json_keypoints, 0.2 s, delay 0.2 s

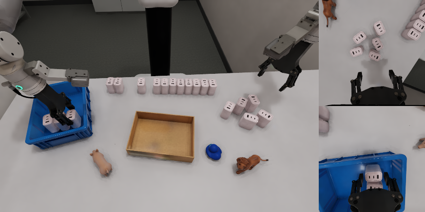R 534 -296 60, -4 17 -98, 97 22 0, 57. L 461 360 133, 9 -15 -99, -86 -51 0, 72. Camera 848 7 510, -61 -1 -79, 0 100 -2
{"right": {"points": [538.3, -316.6, 178.2, 496.6, -304.5, 60.0, 571.2, -287.5, 60.2]}, "left": {"points": [450.0, 377.8, 251.5, 420.8, 336.9, 133.2, 500.3, 384.0, 133.3]}}

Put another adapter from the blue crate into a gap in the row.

{"right": {"points": [537.7, -316.1, 166.7, 508.0, -301.3, 48.5, 558.7, -290.1, 48.6]}, "left": {"points": [449.8, 377.6, 251.5, 420.7, 336.8, 133.1, 500.2, 383.9, 133.3]}}
